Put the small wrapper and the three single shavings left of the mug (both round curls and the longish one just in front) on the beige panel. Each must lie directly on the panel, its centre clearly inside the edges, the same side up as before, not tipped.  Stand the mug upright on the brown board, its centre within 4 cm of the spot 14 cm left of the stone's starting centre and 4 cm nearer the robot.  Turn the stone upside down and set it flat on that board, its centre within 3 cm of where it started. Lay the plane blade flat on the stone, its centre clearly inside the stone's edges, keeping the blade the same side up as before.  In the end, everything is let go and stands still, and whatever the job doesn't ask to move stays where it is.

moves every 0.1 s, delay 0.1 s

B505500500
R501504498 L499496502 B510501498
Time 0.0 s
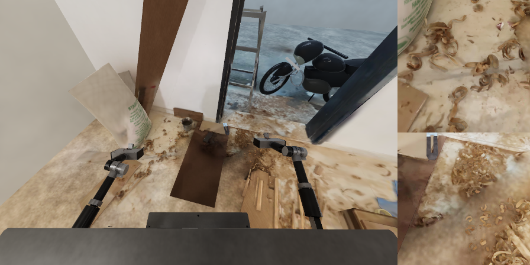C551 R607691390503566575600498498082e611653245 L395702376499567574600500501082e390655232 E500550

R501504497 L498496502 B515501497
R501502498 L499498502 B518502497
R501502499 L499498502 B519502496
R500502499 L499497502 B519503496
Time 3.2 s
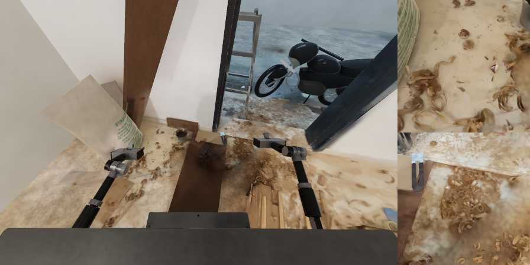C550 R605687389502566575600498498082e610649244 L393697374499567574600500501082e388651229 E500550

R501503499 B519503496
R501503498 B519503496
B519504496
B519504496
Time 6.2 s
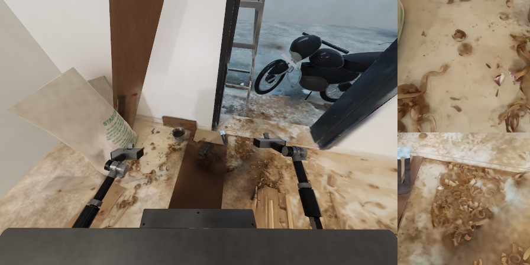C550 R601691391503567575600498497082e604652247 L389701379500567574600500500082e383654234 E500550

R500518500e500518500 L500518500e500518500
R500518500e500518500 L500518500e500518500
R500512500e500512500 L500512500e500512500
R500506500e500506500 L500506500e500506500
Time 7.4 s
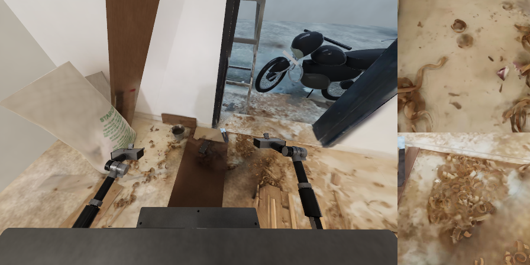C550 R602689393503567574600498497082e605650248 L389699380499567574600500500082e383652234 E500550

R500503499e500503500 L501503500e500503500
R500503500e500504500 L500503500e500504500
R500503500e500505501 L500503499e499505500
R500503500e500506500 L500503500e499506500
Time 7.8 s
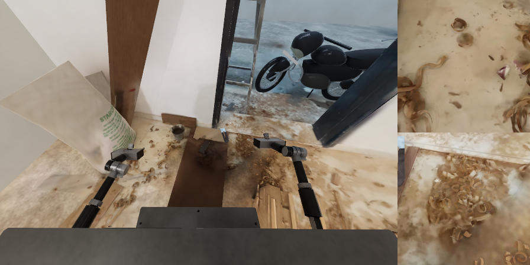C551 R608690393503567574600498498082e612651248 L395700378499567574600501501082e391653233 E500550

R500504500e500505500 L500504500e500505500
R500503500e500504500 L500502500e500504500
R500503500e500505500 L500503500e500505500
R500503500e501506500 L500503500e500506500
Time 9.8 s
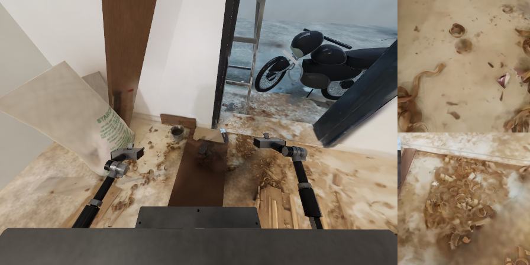C551 R611692392503567574600498497082e613653247 L398701379500567575600500500082e392655234 E500550

B519503496
B519503496
B519503496
B519503496
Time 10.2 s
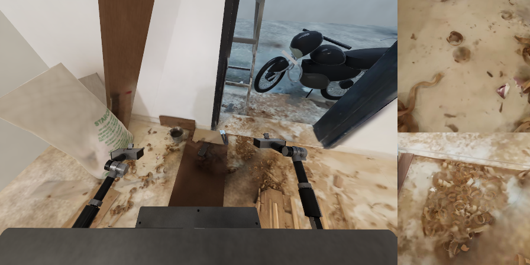C551 R611689391503567574600498497082e614651246 L398699378500567575600500500082e393653232 E500550

B519503496
B519503496
B519503496
B519503496
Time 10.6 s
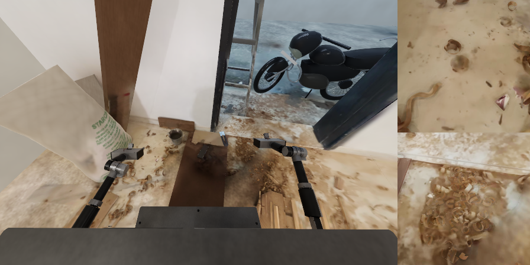C551 R612689387503567574600498497082e615651242 L399699374499567575600500500082e394653228 E500550

B519504496
B519504496
B519504496
B519503496
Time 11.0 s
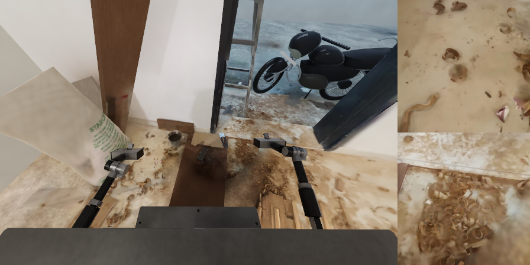C550 R613690392503567574600498498082e616651248 L400699378499567575600500501082e395653233 E500550

B519503496
B519503496
B519503496
B519503496
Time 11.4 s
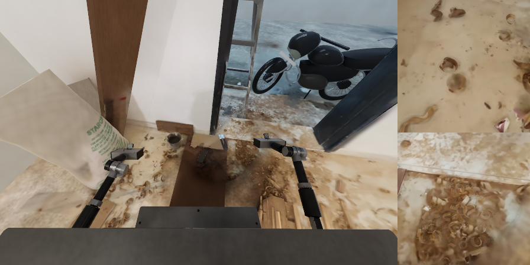C550 R607688394504567574600498496082e609649249 L394698382500567575600500500082e388651237 E500550

B519503496
B519503496
B519503496
B519503496
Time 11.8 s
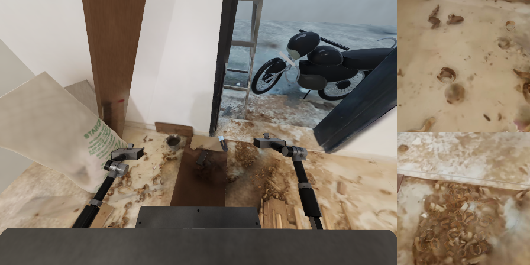C551 R609687391503567574600498498082e613648247 L397696377499567575600500501082e392650231 E500550

B519503496
B519502496
B519502496
B519502496
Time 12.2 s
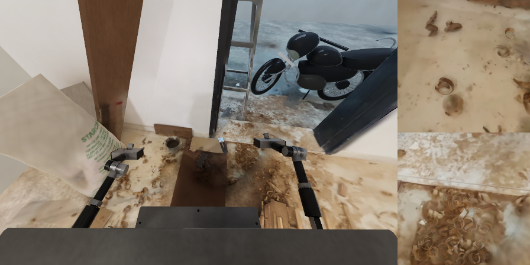C551 R609690393503567574600498498082e613651249 L396699379499567575600500501082e392653234 E500550

B519502496
B520502496
B520502496
B520502496
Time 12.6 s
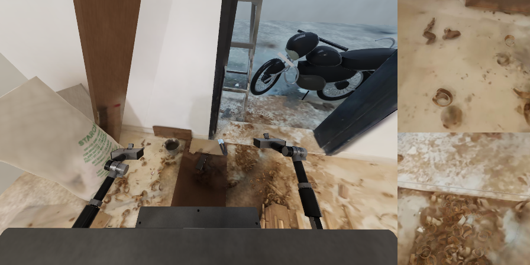C550 R607691394503567574600498497082e609652249 L394700382500567575600500500082e388654236 E500550

B519502496
B519501496
B519501496
B519501496
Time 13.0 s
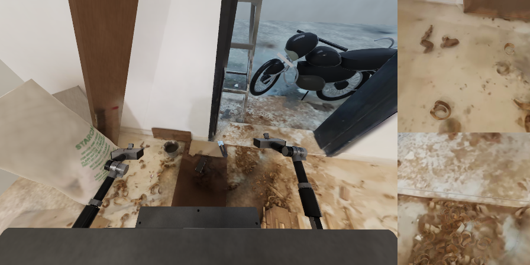C551 R605688393503567574600498498082e609649248 L392698378499567575600500501082e387651233 E500550

B519501496
B519501496
B519501496
B520501496
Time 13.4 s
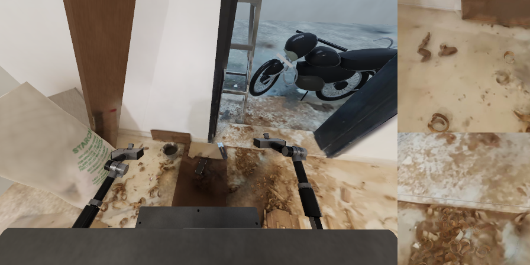C551 R607690391503567574600498497082e610652247 L395700379500567575600500500082e388654234 E500550

B520501496
B520501496
B520501496
B519500496
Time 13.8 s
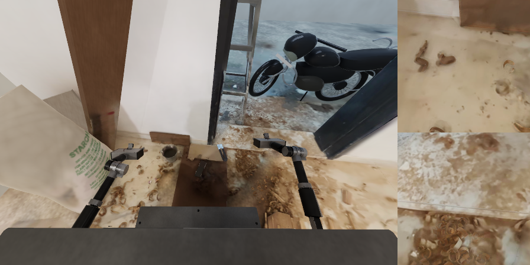C551 R610690390503567574600498498082e614651245 L397699375499567575600500501082e393653230 E500550

B519500496
B519500496
B519501496
B519501496
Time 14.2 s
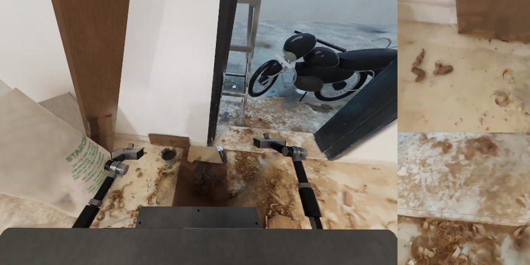C550 R606689394503567574600498497082e609651249 L393699380499567575600500501082e388653235 E500550

B519501496
B520501496
B520501496
B520501496
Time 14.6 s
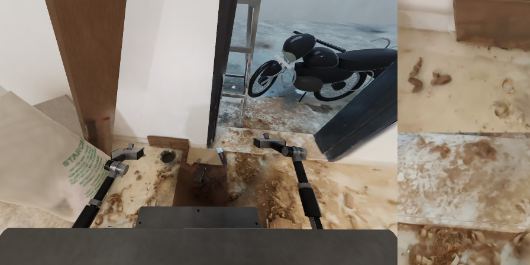C551 R610692390503567574600498497082e613653245 L398702377500567575600500500082e392655232 E500550

B520501496
B519501496
B519500496
B519500496
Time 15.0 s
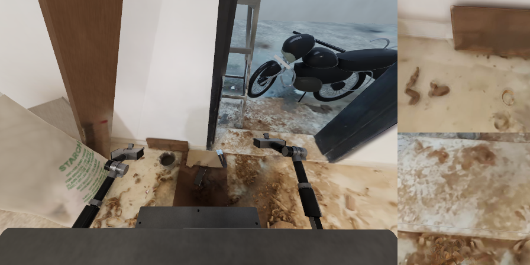C551 R601694390502567574600498498082e605656246 L388704375499567575600500501082e384658230 E500550

B519500496
B519501496
B519501496
B520501496
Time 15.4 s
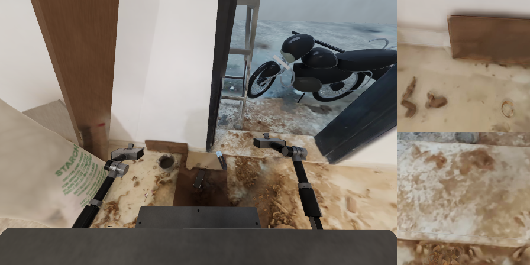C551 R610689391503567574600498497082e613651247 L397699378499567575600500501082e392653232 E500550

B520501496
B520501496
B520501496
B519501496
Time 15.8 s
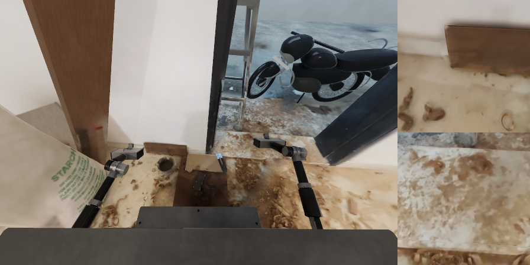C551 R608689392503567574600498498082e611650248 L395699379499567575600500501082e390652233 E500550

B519501495
B519500496
B519500496
B515500497
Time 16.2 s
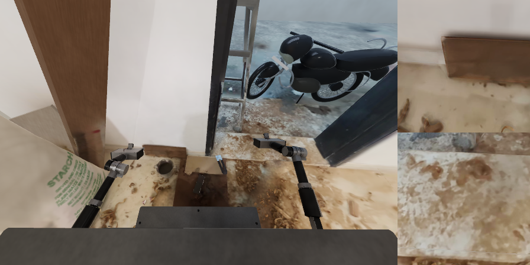C550 R608689393503567574600498498082e612650248 L395698378499567575600500501082e391652232 E500550

B510500498
B505499499
hold
hold
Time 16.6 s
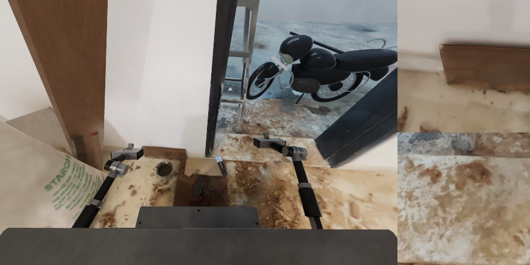C550 R608689390503567574600498497082e610650245 L395698378500567575600500500082e389652232 E500550

hold
R493501495500497504493 L508503496498501500490
R486501489501494507493 L515504493497501501490
R473503478501487513500 L531507486494503501500
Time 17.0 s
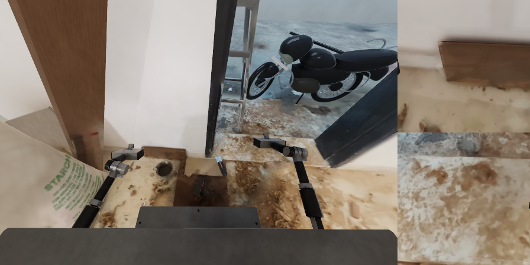C550 R606688389498566575600503500076e613650244 L396699377500568573600501500074e390652232 E500550

R461505468501482520500 L545512478490504501500
R460505464501481522500 L552513476489505502500
R457506462501479523500 L556513475488505502500
R457506462502479523500 L557513474488505501500
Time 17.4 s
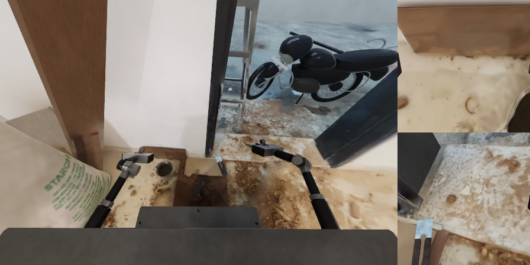C550 R587688377458557571591532528075e622649235 L415704367501578562600504493073e399653233 E500550

R457505463502480524500 L557513475489505501500
R455504463501480524500 L556513475489506502500e514500511
R454502464501480524500 L556513475488506501500e509500516
R455502466502480524500 L554513475488505502500
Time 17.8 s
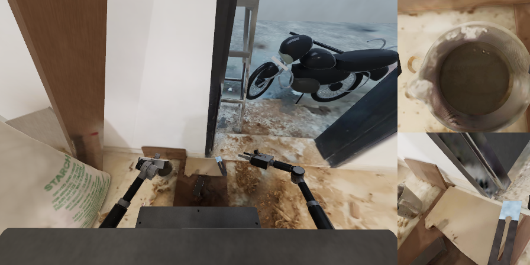C550 R568691359421534552560558555075e620650234 L439710355503588547599504485072e409653236 E500550

R455501466502480523500 L556512476489505502500
R458503467501481522500 L557512475489505501500e514497522
R461502471501482521500 L555512475488505501500e509496527
R472502480500488514500 L554512476488506502500
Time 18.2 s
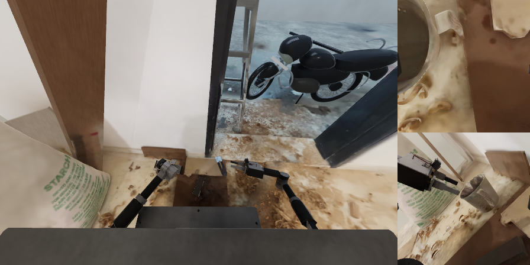C550 R548692343403501524518570569075e611650246 L463716343503596529597504477072e417651243 E500550

R482500491500493508500 L554513475488505502500
R492501496501496504500 L555512476489505502500e522489529
R497500501 L553513476489505502500e518488534
L543515481491505502500
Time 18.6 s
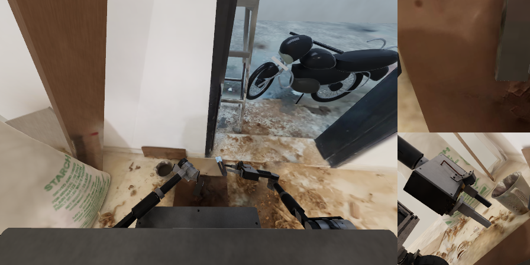C550 R542692339402490515503571570075e606648257 L486722331502599510595502470072e428647254 E500550

L535520484492504501500
L524524489495503501500e509489523
L514527494497501501500e500492524
L504523499
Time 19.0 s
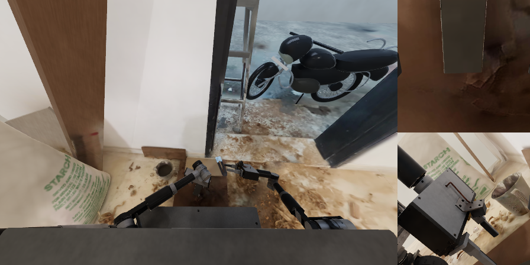C550 R542692339402489514503571571075e606648258 L499731324500600500594500465072e435642263 E500550

L500518500
L500510501e494499509
L500503500e493500507
hold
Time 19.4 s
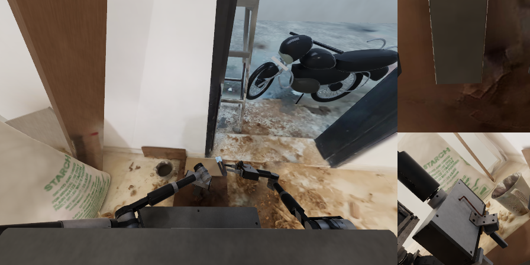C550 R542692339402489514503571571075e606648258 L500737323500600498594500465072e435640268 E500550

hold
hold
L499509502501501500500
L499516503
L498521503500501500500
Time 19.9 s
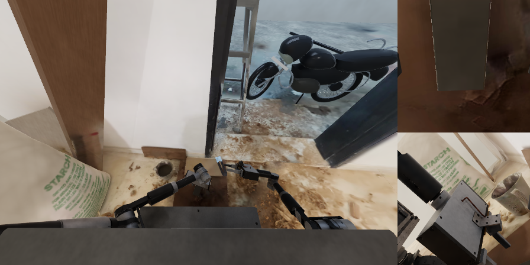C550 R542692339402489514503571571075e606648258 L499741324499600500593501464072e434639270 E500550

L498525504e503491517
L499522502e504491516
L498516503501502501500
L499514501
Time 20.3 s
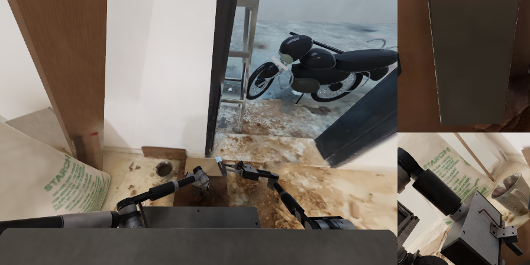C550 R542692339402489514503571571075e606648258 L499749325499600500593501463072e436637274 E500550

L500512501
L500506500500500500460
L500501500500500500460
L500500500500500500460
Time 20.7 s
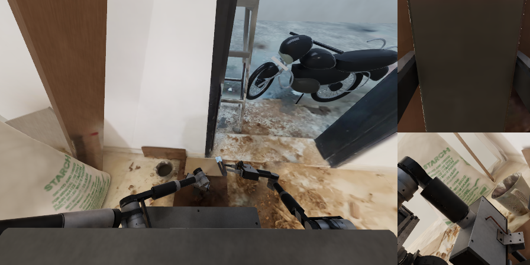C550 R542692339402489514503571571075e606648258 L499753325499600500593501462045e438635276 E500550

L500500500500500500460
L501501500500500500460
L501501500500500500460
L499491500
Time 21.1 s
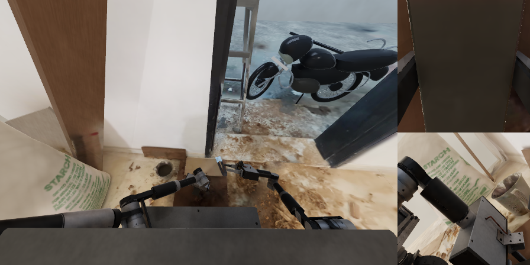C550 R542692339402489514503571571075e606648258 L499753325499600500593501462045e438635276 E500550

L500482500
L500481500
L500482499
L501490500
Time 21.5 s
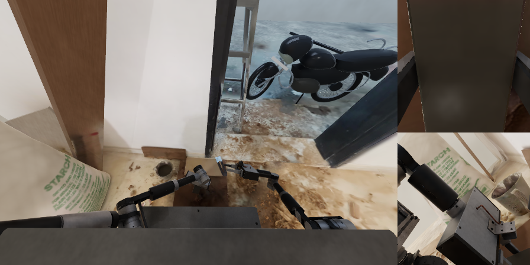C550 R542692339402489514503571571075e606648258 L500745326500600501593500463045e435637274 E500550

Le497500504
Le498499504
hold
hold
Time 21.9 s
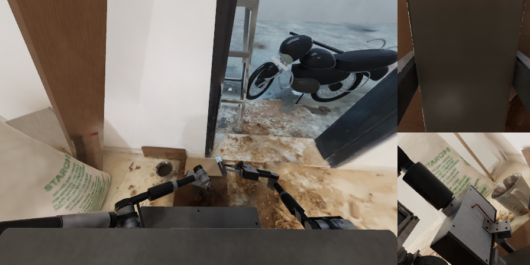C550 R542692339402489514503571571075e606648258 L499744325500600500593500462045e433638274 E500550

hold
R495500500 L500484505500500499490
R490499501 L500467509500500498490
R487499501 L501467508503503487490
R486499500 L502471506505505478490
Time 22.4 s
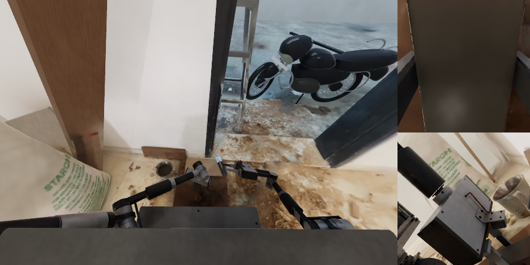C550 R539691340402489514502570571075e605648258 L501734328505600502592496461045e428640273 E500550

R485499500 L499475504505505475490
R485499501 L497479503506505473490
R485498501 L496479501506505472490
R485499500499501501500 L496479501505505473490
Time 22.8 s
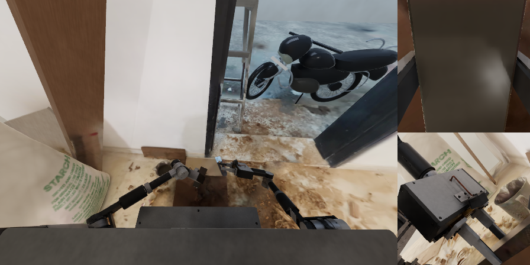C550 R532690340402489514502570571075e601648257 L502723330544589507580464451045e405648263 E500550

R485499500 L496480502505505473490
R485499500 L497479503506506473490
R486498501 L497479503506505473490
R486499501 L496479504506505473490
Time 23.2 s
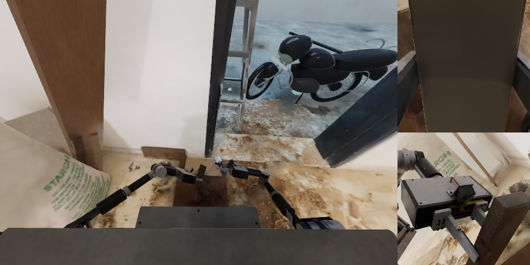C550 R526689341402488515502571571075e598649256 L502713329579561506553439441045e389649258 E500550

R485499500 L497478504505505473490
R485498500 L497477506505505472490
R486498500 L498479507505504475490
R488499501 L500480506503503477490
